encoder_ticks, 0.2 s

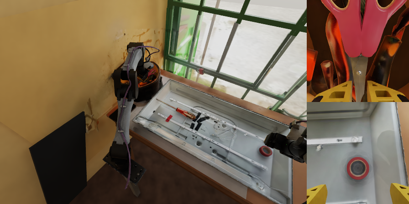R joints -10 90 66 -31 -4 -7, 399 -312 142, 58 -3 -81, -4 -100 1, 66. L joints 26 140 143 -82 3 31, 462 461 124, 20 3 -98, -10 -99 -5, 12. Camera -119 4 722, 56 36 -75, 54 -84 0
1930,3068,2798,1695,1999,1964,66,2342,3640,3677,1111,2088,2405,12

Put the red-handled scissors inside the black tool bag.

1930,3068,2798,1695,1999,1964,66,2346,3680,3691,1108,2082,2404,0
